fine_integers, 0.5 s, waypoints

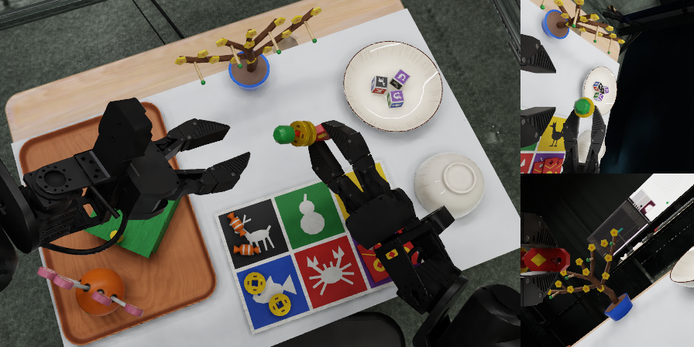R 402 -58 168, 86 51 0, -33 56 -76, 28. L 364 78 228, 44 -68 -59, -81 -58 5, 43. Camera 150 39 877, 26 0 -96, -1 -100 0
40217,-5828,16844,-10105,12093,-2538,2768,36442,7762,22820,21974,-10957,10788,4259

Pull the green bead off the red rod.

40413,-6230,16644,-9012,12907,-1391,0,37795,3746,25820,21981,-12726,8684,4219
